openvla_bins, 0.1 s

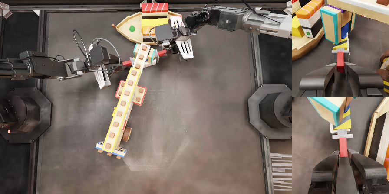R 72 -170 675, -47 25 84, -28 -95 13, 12. L -84 -121 665, 83 -19 52, 30 94 -13, 12. Camera 697, 0 -13 -99

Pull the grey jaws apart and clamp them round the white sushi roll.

128 129 128 128 128 132 21 127 127 128 128 128 133 0
